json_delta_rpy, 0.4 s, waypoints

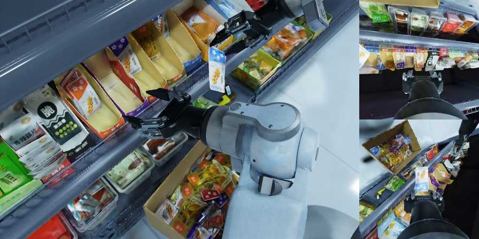R 540 -147 667, 49 45 -74, 38 65 66, 57. L 529 121 702, 90 22 -37, -21 98 5, 75. Camera 228 291 1179, 38 -37 -85, -69 -72 0

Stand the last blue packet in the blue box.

{"right": {"position": {"x": 34.6, "y": 4.8, "z": 37.3}, "rotation": {"roll": -14.7, "pitch": -17.2, "yaw": 12.4}, "grip": 0.50}, "left": {"position": {"x": -0.2, "y": 0.2, "z": -0.2}, "rotation": {"roll": 0.0, "pitch": 0.3, "yaw": -0.1}}}
